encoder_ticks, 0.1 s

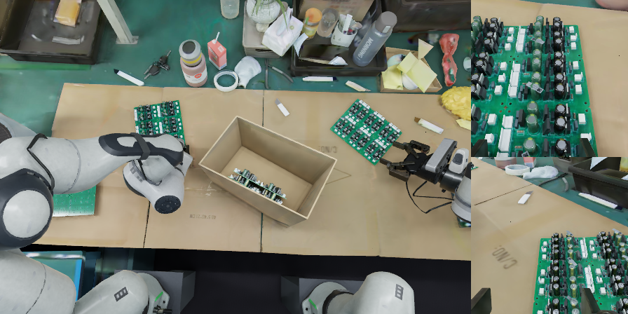R joints 73 -53 -117 -131 21 144 -117, 494 -491 98, 54 68 -49, 77 -64 -5, 78. L joints 41 31 -46 -146 143 134 -145, 511 261 14, 70 18 -69, 25 -97 0, 79. Camera 164 7 1073, 28 1 -96, 4 -100 0
2884,1442,722,556,2282,3685,718,78,2518,2405,1529,386,3676,3578,396,79

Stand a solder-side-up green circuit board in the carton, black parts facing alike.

2930,1381,679,618,2257,3715,696,78,2519,2411,1528,381,3697,3566,386,78
